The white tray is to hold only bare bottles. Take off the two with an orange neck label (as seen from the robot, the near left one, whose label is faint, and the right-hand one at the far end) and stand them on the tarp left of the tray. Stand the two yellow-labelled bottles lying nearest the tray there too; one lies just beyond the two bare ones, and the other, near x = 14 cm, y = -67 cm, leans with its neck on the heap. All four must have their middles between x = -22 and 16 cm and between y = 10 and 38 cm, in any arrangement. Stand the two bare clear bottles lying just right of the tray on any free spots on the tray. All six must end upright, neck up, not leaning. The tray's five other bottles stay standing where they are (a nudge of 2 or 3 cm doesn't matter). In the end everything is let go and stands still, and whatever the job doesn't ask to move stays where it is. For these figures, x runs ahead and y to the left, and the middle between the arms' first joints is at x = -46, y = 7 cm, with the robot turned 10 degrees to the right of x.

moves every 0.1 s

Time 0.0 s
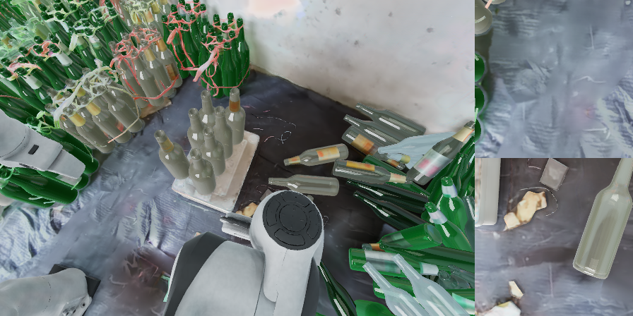C566 R512640261502600499596498471078e477555151 L378638305499600500596501471078e345554194

L506497501500501500474
L512495502500502500474
L527488504500503500490
L537484506499504500510
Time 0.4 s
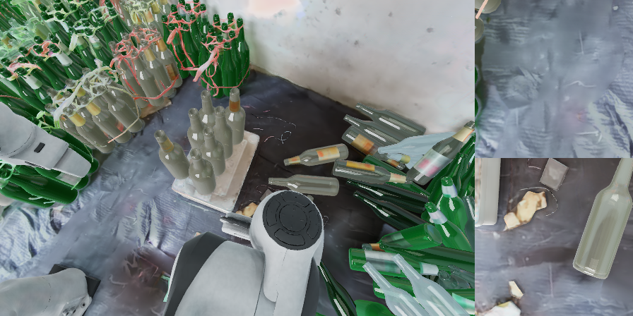C566 R512640261502600499596498471078e477555151 L386635306499600501595501467052e345553197

L552476509499506500500
L560473510499508500500
L565471511499508500500
L564472511499508499500
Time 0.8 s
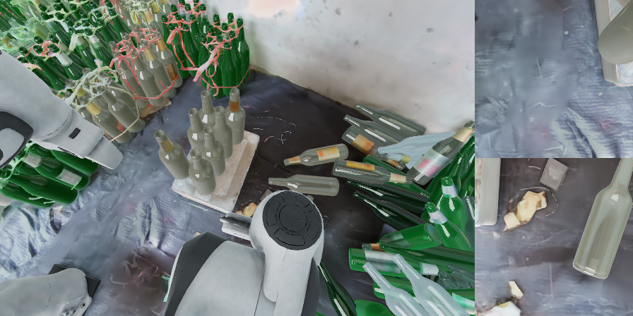C566 R512640261502600499596498471078e477555151 L411624310499600501590501456053e350550208

L561472512499508499500
L561472511499507500500
L553475509499506500500
L544479508499505500500
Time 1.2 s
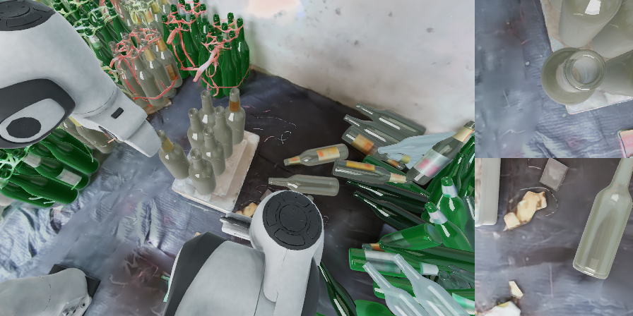C566 R512640261502600499596498471078e477555151 L435613313501600500585500447053e358548221

L525488506500503501500
L517492503500502501500
L507497501
L502499501
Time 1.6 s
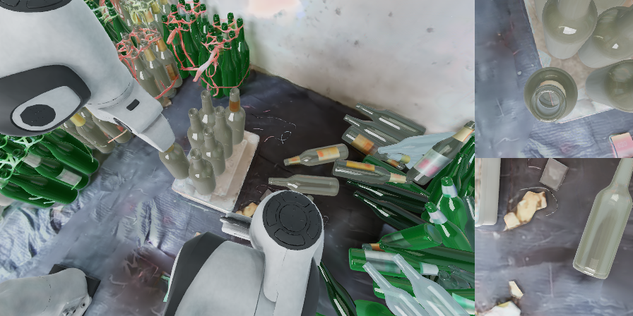C566 R512640261502600499596498471078e477555151 L441610315500600500583500445053e361548226

hold
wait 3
L501505503
L503509506
L506521512
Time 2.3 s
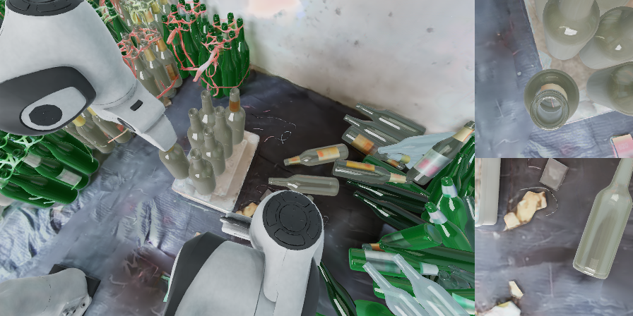C566 R512640261502600499596498471078e477555151 L442613316500600500583500445053e362548228

L508528516
L507531515
L506527511
L503520505
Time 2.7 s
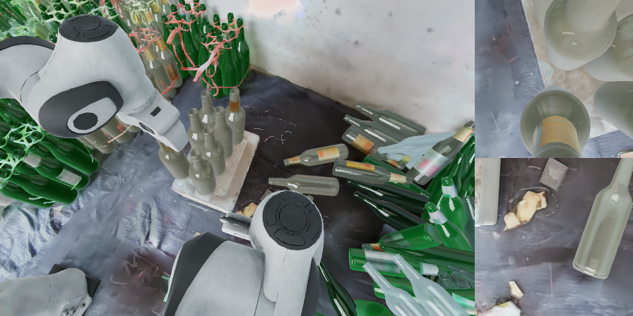C566 R512640261502600499596498471078e477555151 L445625321500600500583500445053e365549234

L501517501
L500511500
L500508500
L500503500500499500460
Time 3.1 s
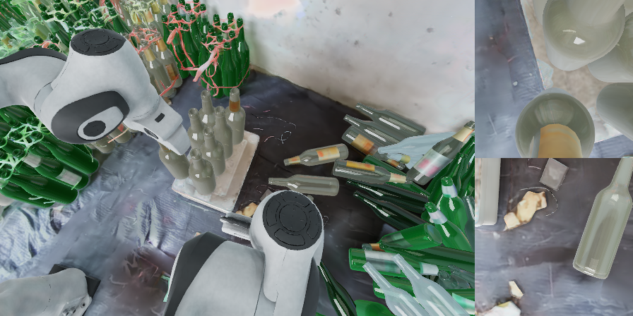C566 R512640261502600499596498471078e477555151 L445629321500600500583500445044e366549236

L500502500500499500460
L500500500501500500464
L500500500501500500473
L500500500500500500473
